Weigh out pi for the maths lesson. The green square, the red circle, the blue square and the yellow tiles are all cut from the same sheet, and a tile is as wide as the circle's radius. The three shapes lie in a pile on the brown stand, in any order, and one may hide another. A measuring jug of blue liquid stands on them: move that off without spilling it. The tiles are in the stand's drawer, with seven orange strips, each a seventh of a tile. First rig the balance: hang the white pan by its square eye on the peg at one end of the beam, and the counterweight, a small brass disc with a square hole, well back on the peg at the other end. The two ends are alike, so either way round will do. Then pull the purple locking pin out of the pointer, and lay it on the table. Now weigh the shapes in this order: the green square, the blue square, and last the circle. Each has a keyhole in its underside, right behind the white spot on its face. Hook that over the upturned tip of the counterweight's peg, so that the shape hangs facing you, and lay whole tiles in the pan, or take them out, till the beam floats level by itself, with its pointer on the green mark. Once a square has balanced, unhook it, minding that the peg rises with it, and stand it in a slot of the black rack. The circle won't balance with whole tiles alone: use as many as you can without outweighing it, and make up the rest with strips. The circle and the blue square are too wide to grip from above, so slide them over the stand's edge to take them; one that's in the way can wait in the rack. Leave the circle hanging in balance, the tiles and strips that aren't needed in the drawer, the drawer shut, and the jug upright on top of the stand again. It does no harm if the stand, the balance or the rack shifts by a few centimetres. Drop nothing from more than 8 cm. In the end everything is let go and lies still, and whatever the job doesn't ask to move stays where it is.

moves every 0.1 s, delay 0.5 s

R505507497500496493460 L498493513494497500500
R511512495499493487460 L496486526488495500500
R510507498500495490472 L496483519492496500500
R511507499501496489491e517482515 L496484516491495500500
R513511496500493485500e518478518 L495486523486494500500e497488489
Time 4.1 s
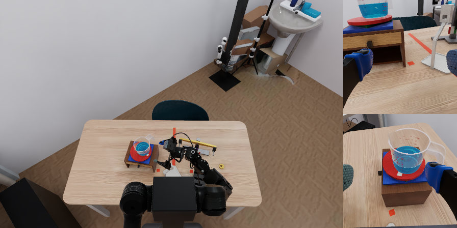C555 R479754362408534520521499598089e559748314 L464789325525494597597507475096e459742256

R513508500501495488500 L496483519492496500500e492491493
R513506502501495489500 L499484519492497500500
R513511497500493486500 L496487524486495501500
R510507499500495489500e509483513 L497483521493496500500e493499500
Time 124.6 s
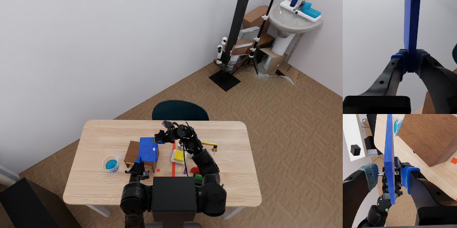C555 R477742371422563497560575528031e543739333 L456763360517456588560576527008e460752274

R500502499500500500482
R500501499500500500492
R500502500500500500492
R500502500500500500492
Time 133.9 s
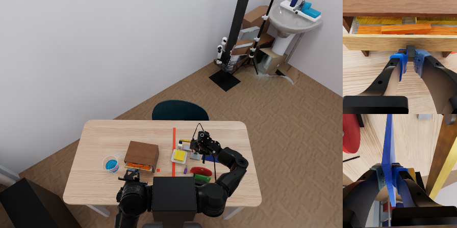C555 R550774369531595500520494598008e573721330 L448797349514550585599499484010e451745263

R500498502 L494501476
R500499502 L495500481
L496500484
L497500490
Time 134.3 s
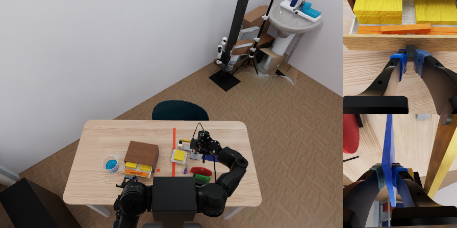C555 R550774370531595500520494598008e573721330 L446797340514550586599499484010e451740257

R500500501 L497500491
L497500490e493493496
R500500501 L497500489e493492496
R500500501 L497500489
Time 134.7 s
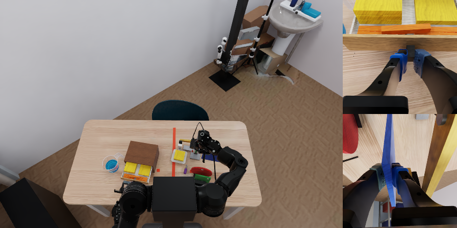C555 R550773370531595500520494598008e573721330 L445797334515550586599499484010e450737254

R500499501 L497500490
R501499502 L497500493500501500521
R501500502 L498500496500500501521
L498500497499500501516
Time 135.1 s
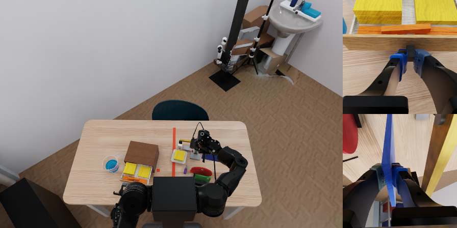C555 R550773370531595500520494598008e572721330 L445797331515550585599499483010e450736253

L499500497
L499500497
hold
hold
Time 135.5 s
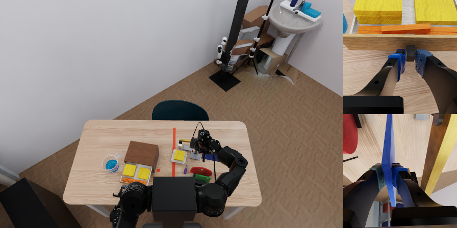C555 R550773371531595499520494598008e572720330 L444797329515549586599499483028e449735252

hold
hold
hold
hold
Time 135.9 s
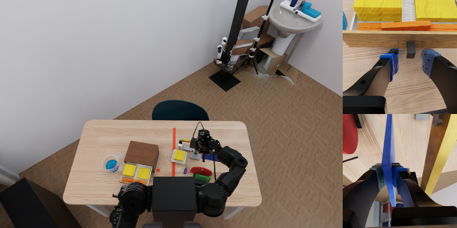C555 R550773371531595499520494598008e572721330 L444798328515550585599499483030e449734252

R500501500 L499485498
R500503500 L500470496500499499500
R500503499 L499476495
R500504498499500500492 L492482501497503500540
R500505497 L484481510496505501540
R501505497498500499492 L482476516499505502536
R500507497 L491489523499501501517e480500512
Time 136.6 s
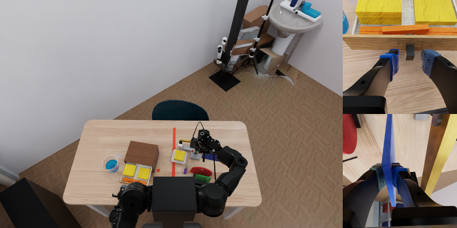C555 R550773371531595500520493598008e572721330 L444790329515549586599499484030e448731250

R500509497 L497499532500498500507e485511518
R500509497 L502500535501498499500
R500508497 L500502533501498500500
R499507497 L500505527500500501500
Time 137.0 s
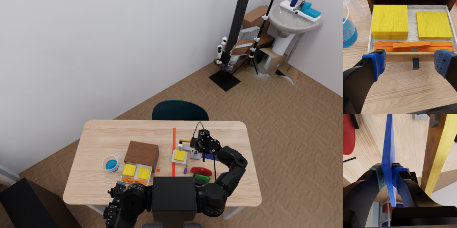C555 R550774372531595501520493598008e572721331 L439784331518553583598498480074e444728250

R499507497 L499506523500500501500
R499506497 L499504520500500501500
R500505497 L499504516
R500505497 L499503514500499501500
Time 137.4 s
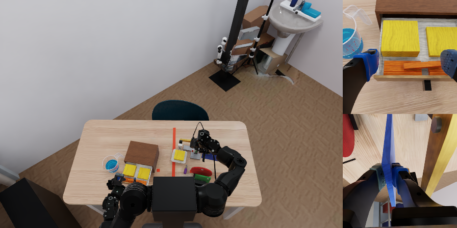C555 R550776372531595500521493598008e571721331 L438785341515555582599498483080e440731255

R500505497 L499502510
R500507497 L501500506
R499509496 L500500503
R499509496
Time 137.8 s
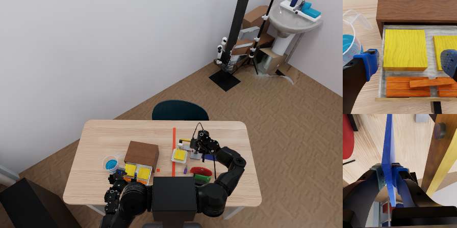C555 R550777372531595500521493598008e571722331 L437788348515556581599499483080e438736260

R500509497
R500509497
R500507497e498508497
R500504497e499507497
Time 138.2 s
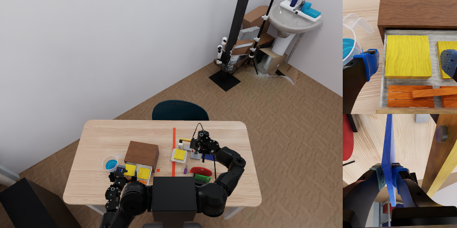C555 R550778372531595501520493598008e571722331 L437788350514556581599499484080e438737262

R499504496
R499503496
R499503496
R499503496
